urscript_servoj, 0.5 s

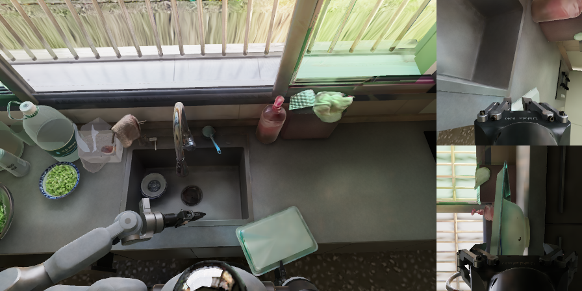R joints -136 71 21 97 106 11 -65, 126 -257 36, 100 0 0, 0 0 -100, 101. L joints 64 -9 7 -131 -145 21 -14, 295 47 151, 23 -81 -54, 18 -51 84, 20. Camera 44 -14 1270, 45 -1 -90, -2 -100 0
servoj([-2.3740, 1.2443, 0.3707, 1.6941, 1.8447, 0.1863, -1.1344]) # right
rq_move(1) # right
servoj([1.1217, -0.1492, 0.1268, -2.2939, -2.5381, 0.3614, -0.2513]) # left
rq_move(204) # left

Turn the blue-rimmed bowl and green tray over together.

servoj([-2.3239, 1.2352, 0.3714, 1.7339, 1.8468, 0.1961, -1.0491]) # right
rq_move(0) # right
rq_move(201) # left
